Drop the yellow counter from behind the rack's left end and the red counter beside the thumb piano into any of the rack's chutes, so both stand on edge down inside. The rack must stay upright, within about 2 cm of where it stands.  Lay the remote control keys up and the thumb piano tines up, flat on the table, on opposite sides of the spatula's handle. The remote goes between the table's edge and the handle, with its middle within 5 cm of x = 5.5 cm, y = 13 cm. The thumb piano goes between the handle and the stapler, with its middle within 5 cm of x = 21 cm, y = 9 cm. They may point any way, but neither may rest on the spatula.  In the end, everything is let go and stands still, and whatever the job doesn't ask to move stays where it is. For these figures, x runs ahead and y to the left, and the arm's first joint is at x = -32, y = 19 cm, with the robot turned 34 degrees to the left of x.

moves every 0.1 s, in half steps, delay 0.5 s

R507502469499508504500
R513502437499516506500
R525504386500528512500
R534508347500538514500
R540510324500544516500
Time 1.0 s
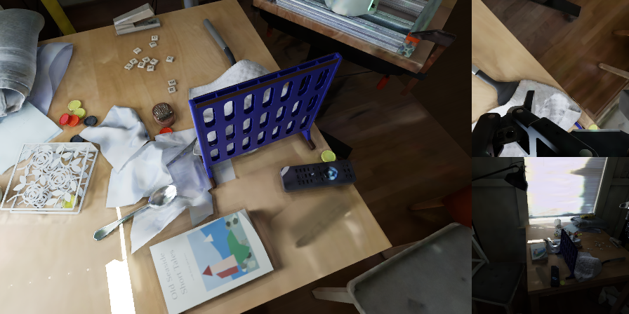C562 R529559401526596496590474465087e599463480

R541512316500546516500
R537508315500548516500
R535504313500548514500
R536502311500550514500
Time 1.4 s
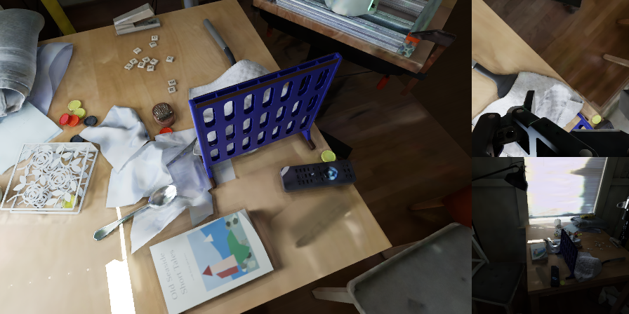C562 R531558392521597493588478458087e599462478

R536502311500550514500
R536504311500548516500
R538504311500548516500
R540508312499550518500
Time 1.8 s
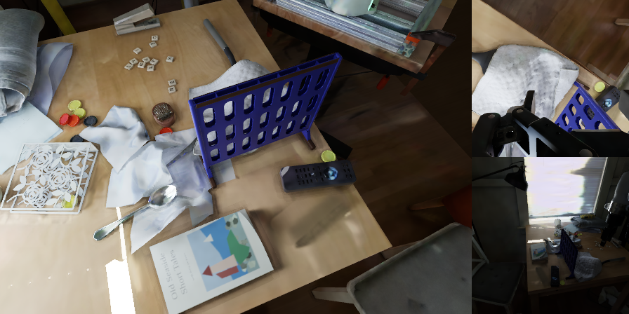C562 R538560367509599490578487439087e596460469

R542512312499552518500
R534548325499554520500
R525584340501556520500
R507628382502548516500
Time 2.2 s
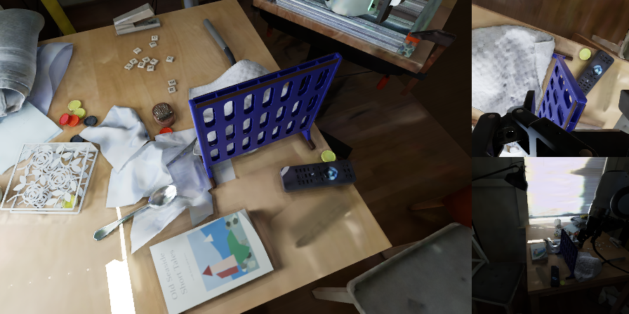C562 R546561341498599488562492422087e592460454

R492658414500540512500
R475672450499530510500
R463672474499526510500
R463650491499520508500
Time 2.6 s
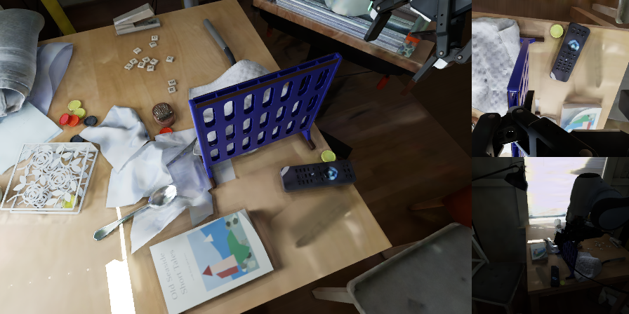C562 R553562320486599490544496410087e587463439

R468630499497516508500
R478588499497512508500
R486554498497510506500
R493524495497506506500
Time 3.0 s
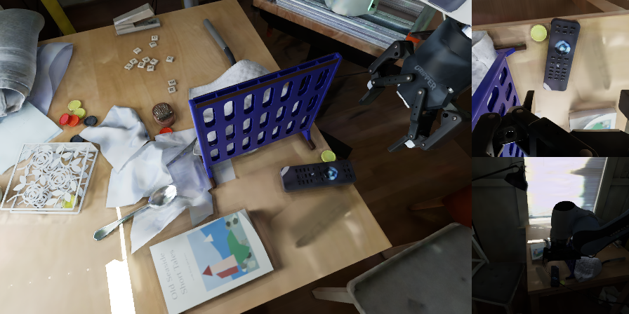C562 R554588307477597495523500403087e581472418

R495508493495504505500
R495500491495502503500
R495500493
R495500495
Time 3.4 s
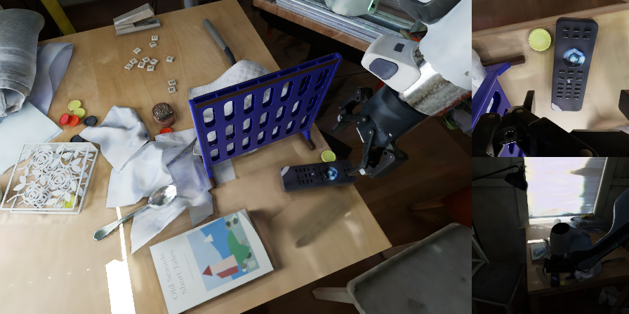C562 R550607308475597498515501401087e578479409

R497500495
R497500495
R499500496
hold
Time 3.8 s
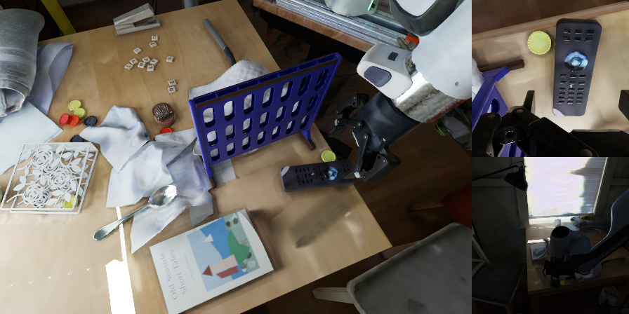C562 R550611308474597498513501401087e577481407

hold
hold
hold
hold
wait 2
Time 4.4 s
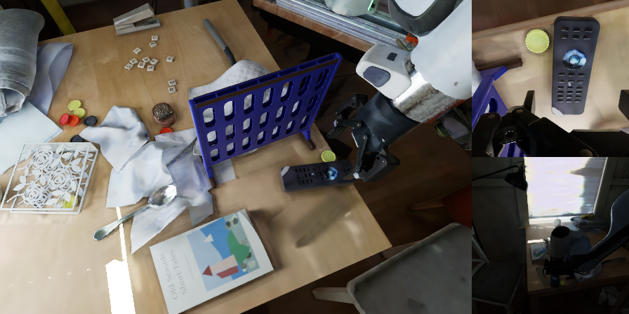C562 R549611308473596497513500401087e578481407

R493516495
R485532490
R480554487
R475568480
R475572478
R475572476
R479560477
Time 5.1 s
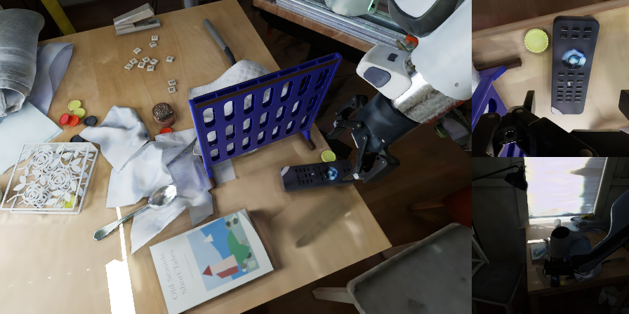C562 R549612307473596496513500401087e578482406

R483548479
R488532482
R492522485
R494512485
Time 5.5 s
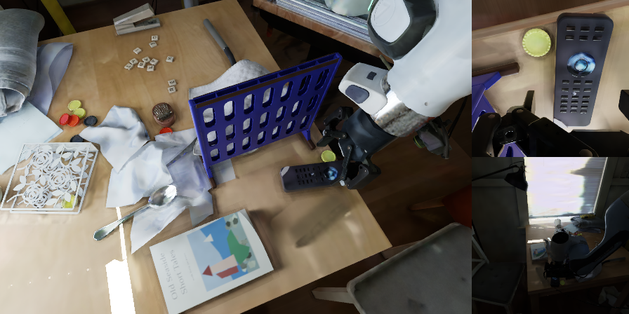C562 R546621308473596497513500401087e576486402

R494508487
R494506487
R494506487
R494504487
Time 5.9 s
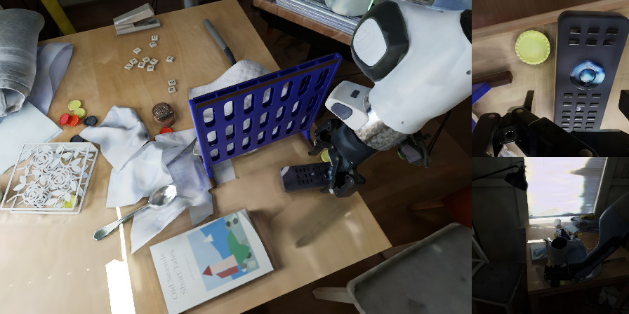C562 R544628307474596497513500401087e574491398

R494502487
R496502487
R496500487
R496502489
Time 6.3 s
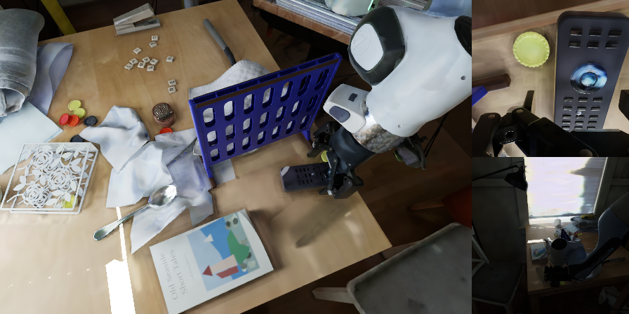C562 R543630307473596497513500401087e574492397

R497502493
hold
hold
hold
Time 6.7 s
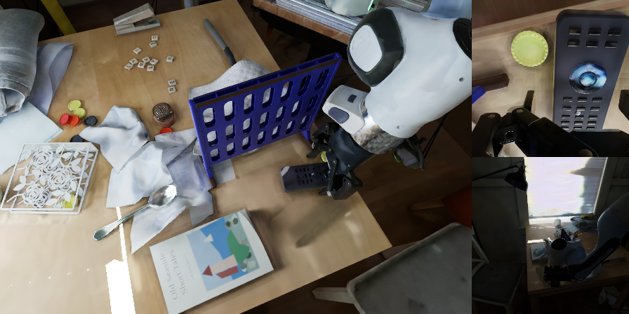C562 R543630306473596496513500401087e574492397

R499498504
R499498504
R499498504
R499498504
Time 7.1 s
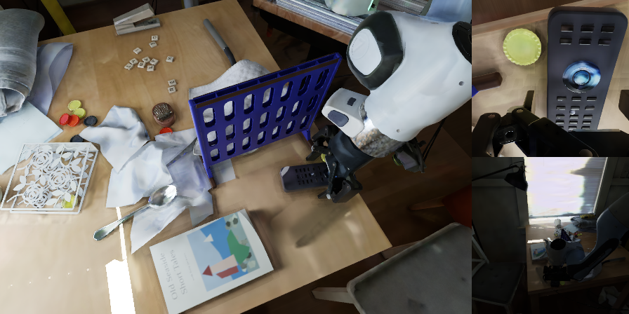C562 R543631305473596496513499401087e574493397

R499498504
R502496502
R502496502
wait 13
R502498502500500500460
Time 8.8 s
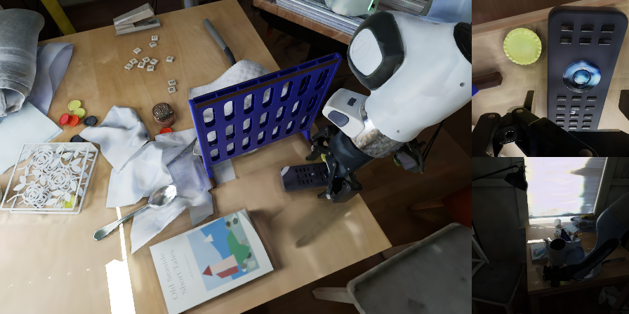C562 R543630305473596497513500401087e574493396

R502496502500500500460
R502494502500500500460
R502494502500500500460
R502494502500500500460
R501496504500500500460
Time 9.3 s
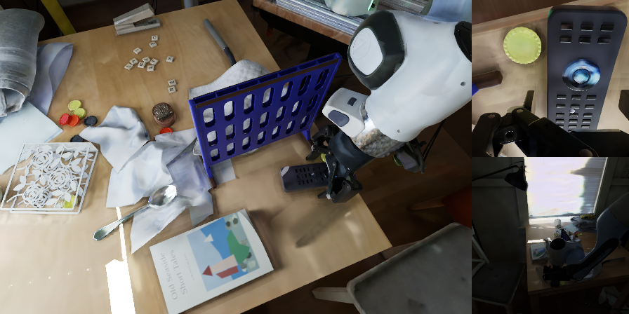C562 R543630305473596497513500401086e574493397

R506476501500500500460
R508454497500500500460
R510422497
R510398497
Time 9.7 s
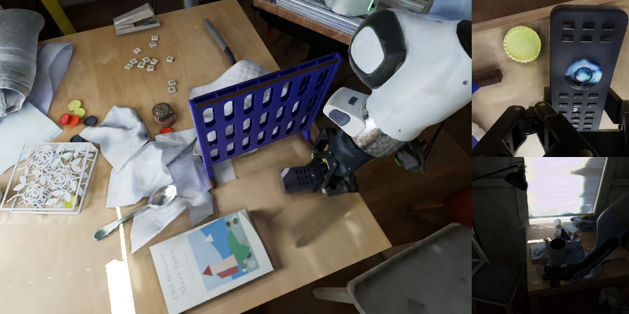C562 R543630305473596497513500401056e574493397

R514360498
R518334501
R522316503
R524310503501496494490
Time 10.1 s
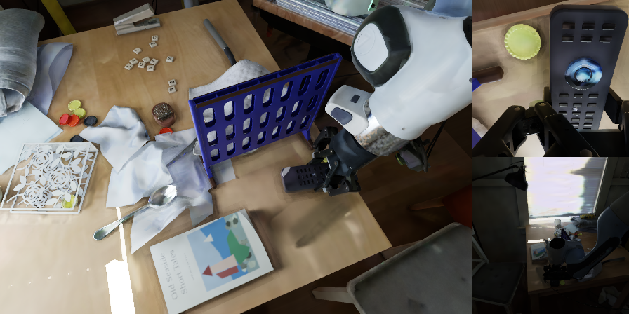C562 R543627305472596497513500401056e575491398

R521310511501496494490
R516314514501496494490
R505324533501500494490
R494332552501504494490
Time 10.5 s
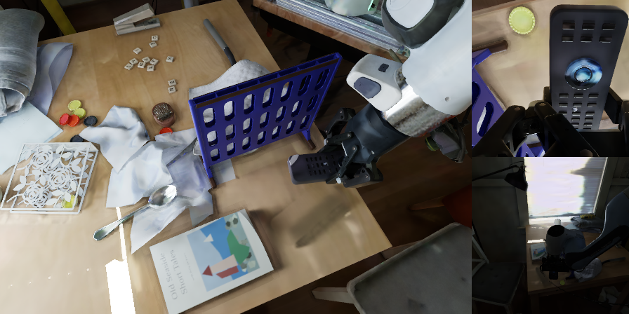C562 R543607302470595497511500401056e578483405

R477366590501520494490
R460398621499534494490
R444450649499542494490
R439490669497544495490
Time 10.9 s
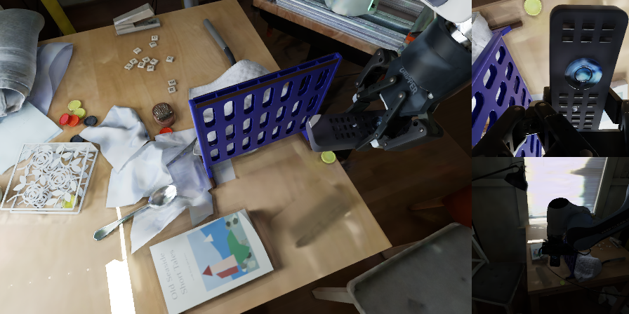C562 R545578305470595497510500400056e582473417

R442524675497544495490
R448542678495544495490
R451554671492544497490
R452560665490544499490
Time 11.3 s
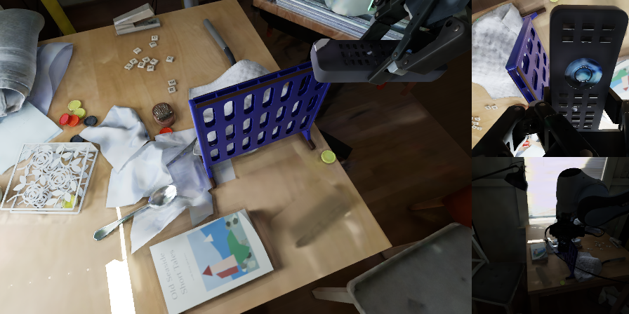C562 R541556317470595502498501400056e585466431

R453568659490544499490
R451572655492542501490
R452578651492542503490
R450582646491540505490
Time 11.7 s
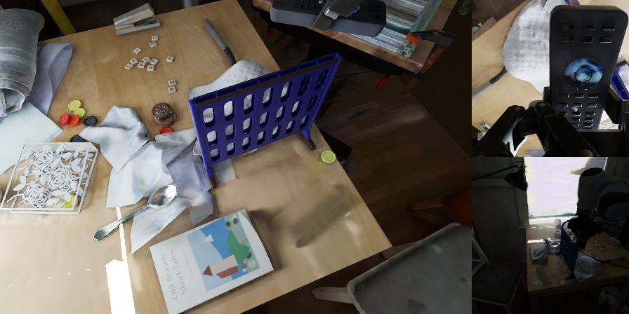C562 R530558344472595511474504404056e587461445

R451584644491540505490
R451584644491542505490
R449584642491542505490
R447582642491542505490
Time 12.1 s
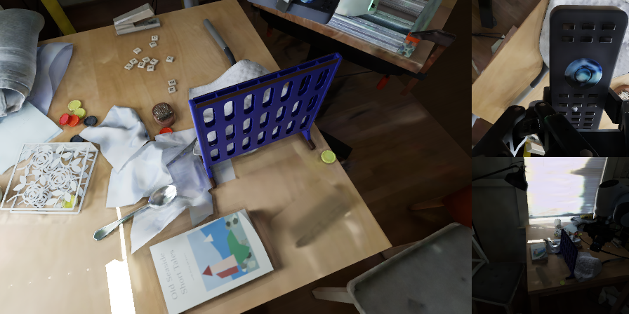C562 R523569370477596518451504413056e589460457

R445582640491542505490
R443584639493542505490
R441586639493542505490
R439592639495542503490
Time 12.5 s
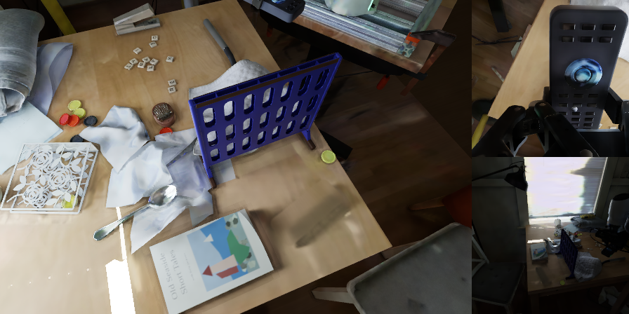C562 R516583395481596522432504427056e590460462

R441608629495540503490
R440624619497540504490
R452636582498528502490
R461644549500514502490
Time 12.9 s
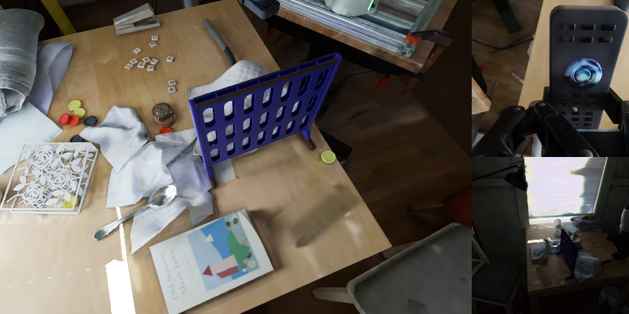C562 R509596418486596525417502444056e588460463

R467616519
R467586503
R466554495
R464532495
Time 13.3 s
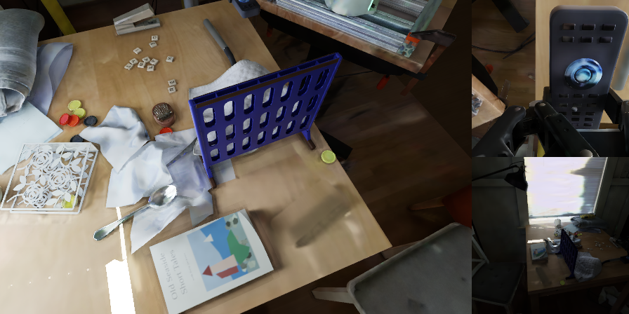C562 R503610439491596526407501463056e579461459

R467520493
R471516494
R473514494
R475514494
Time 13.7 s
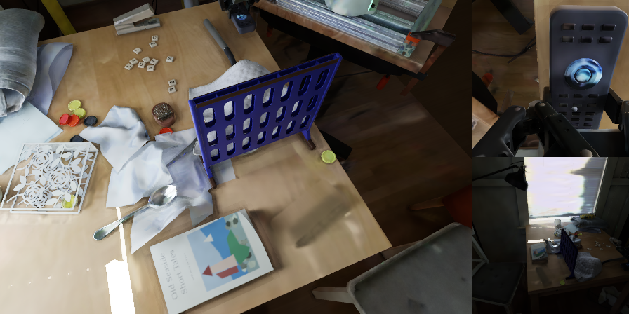C562 R503625444493596527405502468056e564466449

R475512494
R475510492
R475510492
R475508492
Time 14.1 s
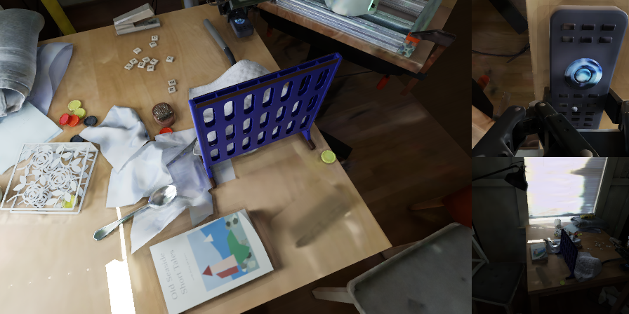C562 R502628444493596528405502468056e561467447

R480508495
R486508498
R494504499
hold
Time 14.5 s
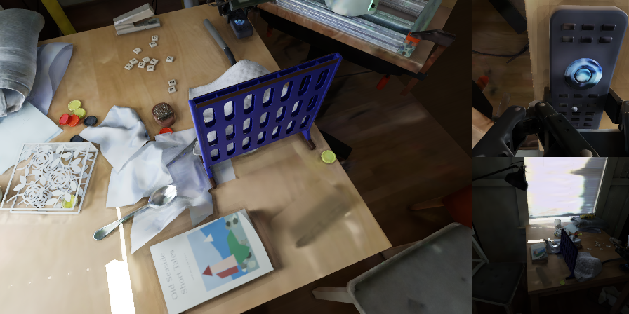C562 R502628444492596527405502468056e560468446

hold
hold
hold
hold
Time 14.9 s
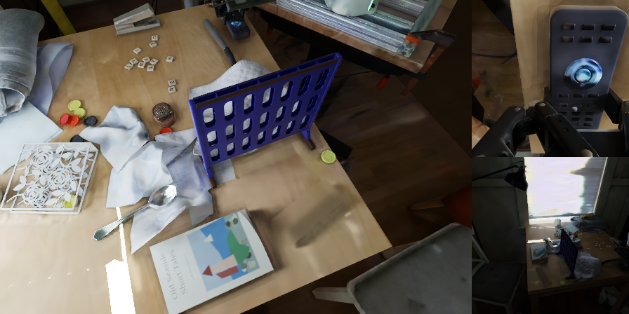C562 R499629444491596526406500467056e558469445

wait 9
R502498500500500500520
R502498500500500500520
R504496501500500498520
R504494503500500498512
R506462503
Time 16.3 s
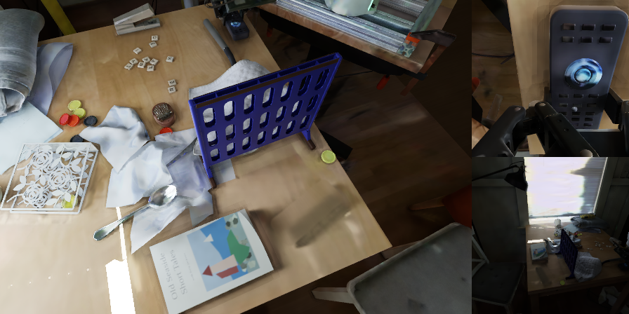C562 R498630444491596526406500467056e558469445

R506430503
R489406462497498495500
R473394419493492493500
R458416375489488490500
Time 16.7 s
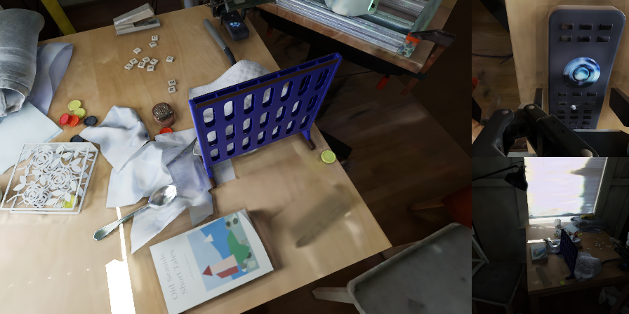C562 R498629443490596526406499467074e559469445

R441446348489484490500
R431478334490484488500
R424504331492484487500
R416522330492484485500
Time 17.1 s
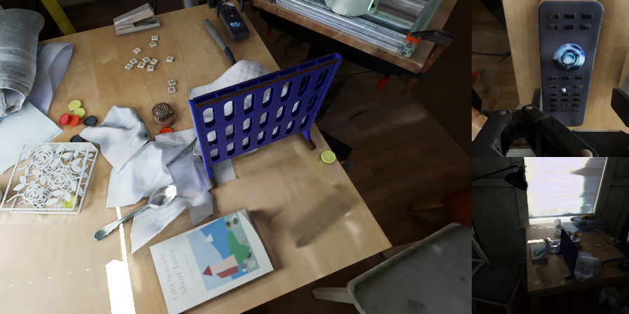C562 R496620441490596526405498468075e564466449

R410534329494484485500
R406540327492484485495
R407540323492484485495
R407540319490484484495
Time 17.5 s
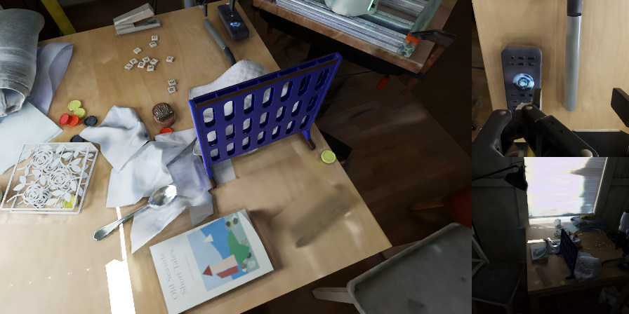C562 R488608419489598517408496462075e569464448

R410540317490484484500
R410548315490484484500
R412556313488484484500
R425580337490486484500
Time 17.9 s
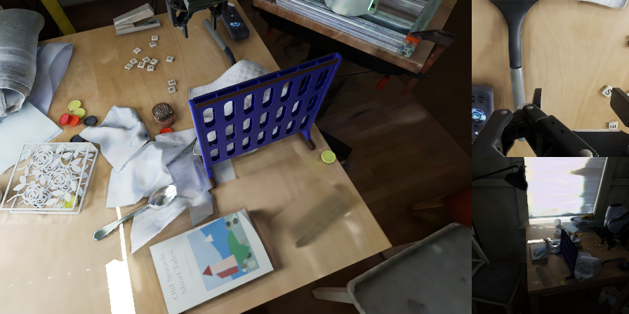C562 R476607395491599511411497455072e561470437

R435602363490488484500
R457604409494490485500
R474596442494494487500
R489574466496496489500
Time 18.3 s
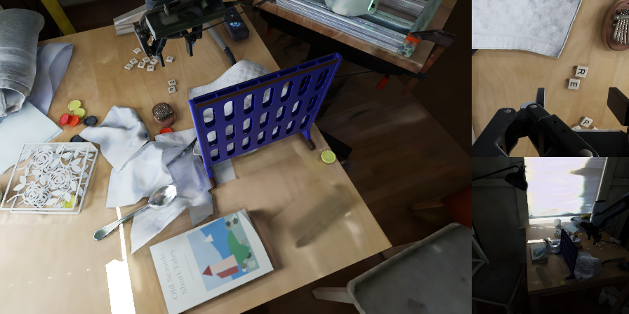C562 R465607373493600506413497450068e552478427

R498554475496496489500
R501538480496496489500
R503534482495498491500
R507532483496498489500
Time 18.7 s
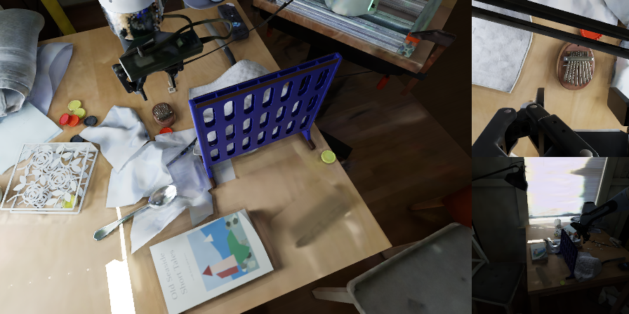C562 R455615354495600502416497445068e542493417

R508532485496498489500
R508534485496498489500
R508534485496498489500
R506530489495498491500
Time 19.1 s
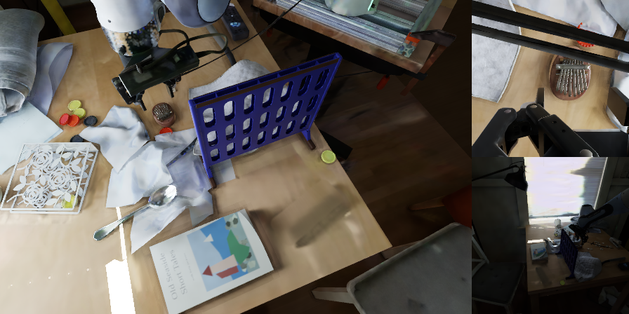C562 R453619352496600503417498445068e540498415

R501522492497498493500
R501510496
hold
R500494498
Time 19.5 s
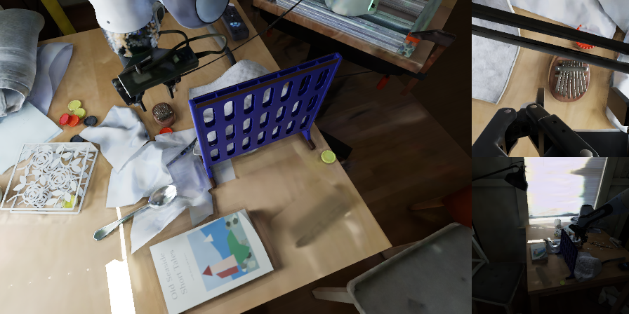C562 R454620351497600502417499444068e539499415

R502492498
R504496501
R504498503
R503498505
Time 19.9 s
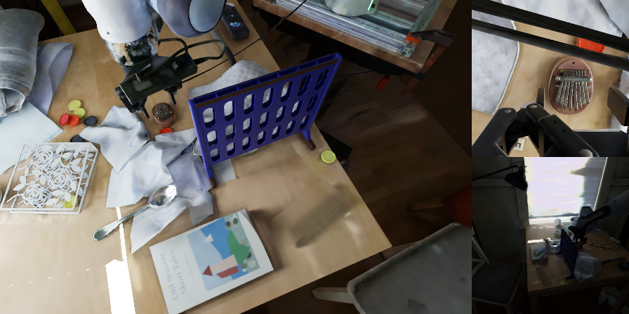C562 R454624350500600501417501444068e537502414

R503498505
R503498505
R503498505
R503498505
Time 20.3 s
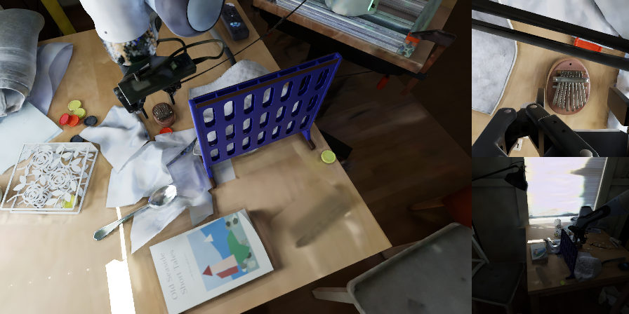C562 R454624350501600500417501444068e537503414

R503498505
R503498505
R503498505
R503498505
R504496503
R502496502
R500496502
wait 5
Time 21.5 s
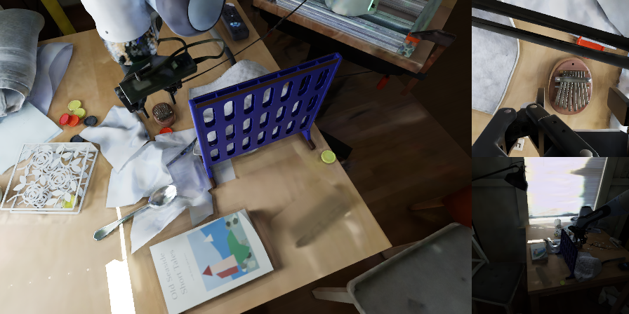C562 R454624350501600500417501444068e537502414

R500504500
R500508502
R500514502
R500522502
R496528499
R494532497
R493534495
R493534493
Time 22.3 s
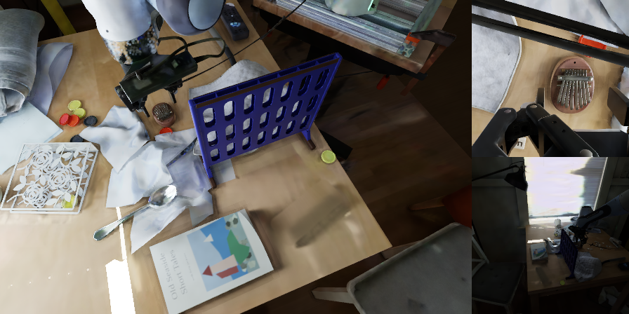C562 R454624351501600501417501444068e538502414

R491532493
R489528490
R489524490
R490522488
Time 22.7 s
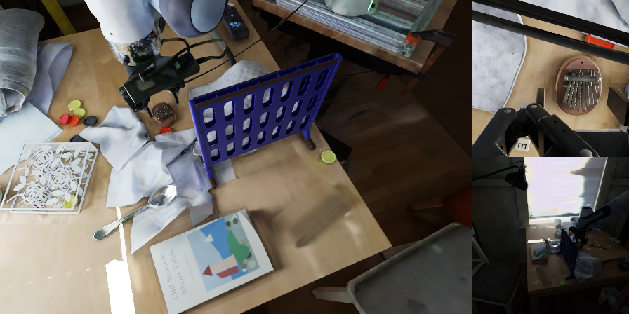C562 R455626352502600501417502444068e538502414

R490518488
R490516488
R488516488
R487516490
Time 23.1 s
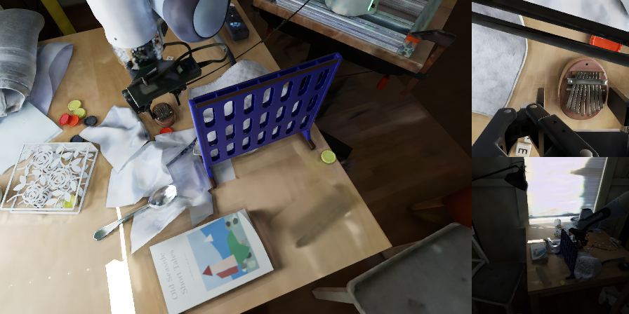C562 R456628352502600501417502444068e537503414

R489514490
R491510493
R491506493
R493500493
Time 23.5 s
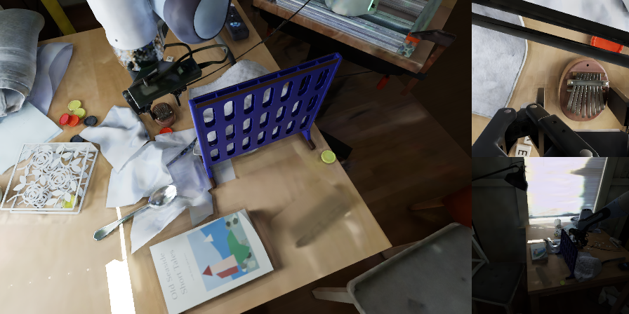C562 R456629352502600501417502444068e537503414

R495498495
hold
hold
hold
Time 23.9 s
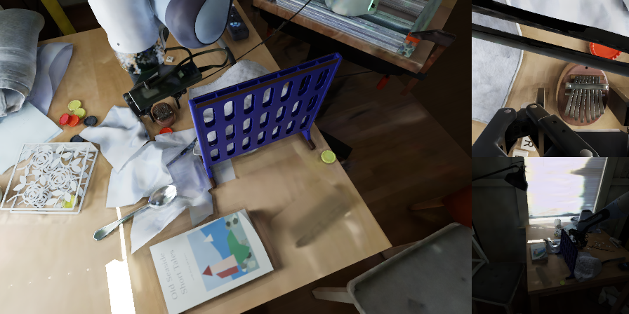C562 R455631352501600501417501444068e537504413

R504500503
R504500503
R504500503
R504500503
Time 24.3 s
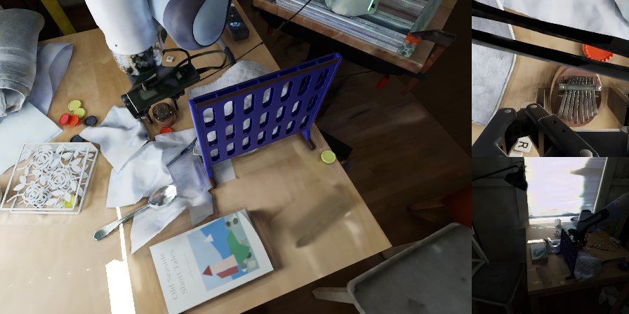C562 R454631351500600500417500444068e536505413

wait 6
R500498500500502500460
R500498500500502500460
R500498500500500500460
R500500500500500500460
R500500500500500500460
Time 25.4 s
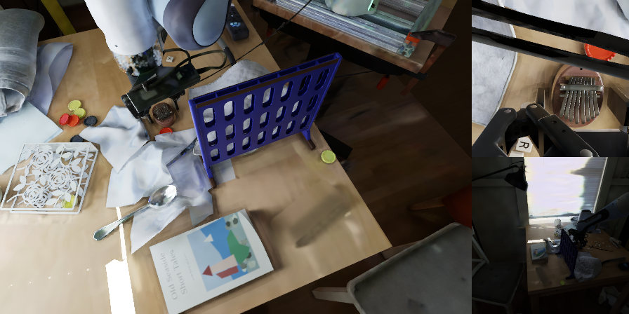C562 R454631351501600500417501444068e536505413

R500498500500500502460
R500466502500500502460
R499434504
R504418553500502500490
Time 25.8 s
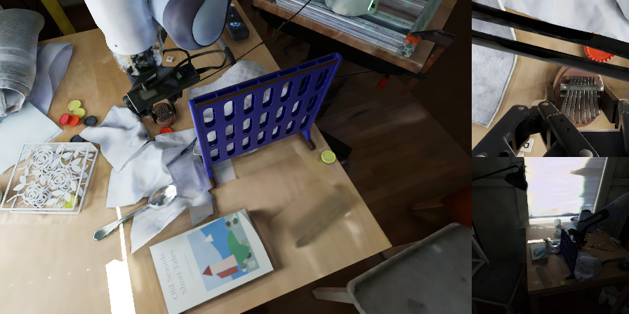C562 R454631351501600500417501444051e536505413

R509412602500504500490
R518434654500506498490
R529458686498506498490
R534476699498506498490
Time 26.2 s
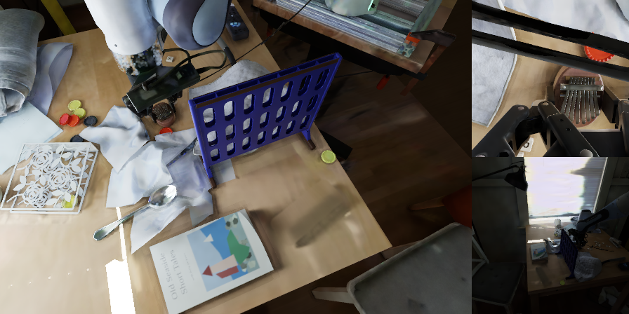C562 R454630351500600500417500444051e537504414

R538486698496504499490
R539488692496504501490
R540486686495504503490
R538484681495504503490
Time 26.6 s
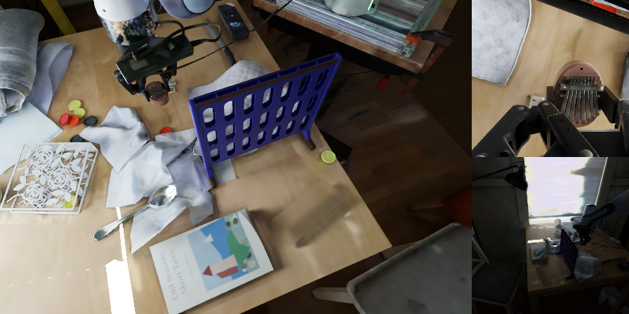C562 R452620363500600502416501446051e539496418

R538482679495504503490
R535488675495504503490
R533496673495504503490
R529530632495502505490
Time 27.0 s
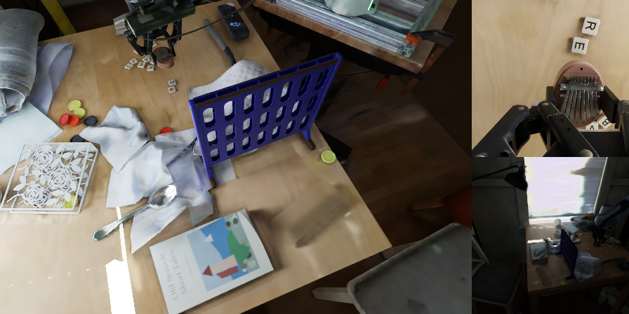C562 R453620394502600502414503449051e541486429

R525562591495500505490
R520562541
R513554510
R503538490
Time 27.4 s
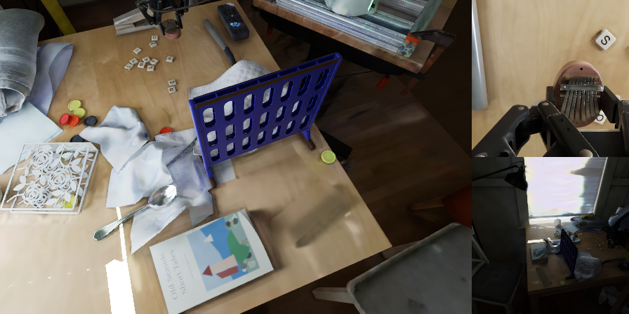C562 R455619422502600502412503452051e543480439

R500526488
R497516492
R497512495
R494510497
